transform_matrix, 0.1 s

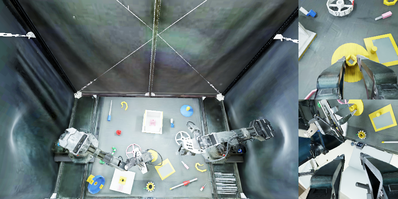R -85 -140 349, -12 57 -81, -3 -82 -57, 25. L -64 -5 119, 35 -73 -58, -92 -40 -6, 17. Camera -230 48 1236, 46 -3 -89, 0 -100 3
right matrix: 0.993 -0.027 -0.117 -0.085 0.045 -0.820 0.570 -0.140 -0.111 -0.571 -0.813 0.349; gripper: 0.025
left matrix: 0.190 -0.917 0.351 -0.064 -0.555 -0.396 -0.731 -0.005 0.810 -0.056 -0.584 0.119; gripper: 0.017

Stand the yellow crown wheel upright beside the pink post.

right matrix: 0.987 0.091 -0.130 -0.098 0.152 -0.765 0.626 -0.108 -0.043 -0.638 -0.769 0.363
left matrix: 0.123 -0.929 0.348 -0.080 -0.469 -0.364 -0.805 -0.010 0.875 -0.064 -0.481 0.164; gripper: 0.003
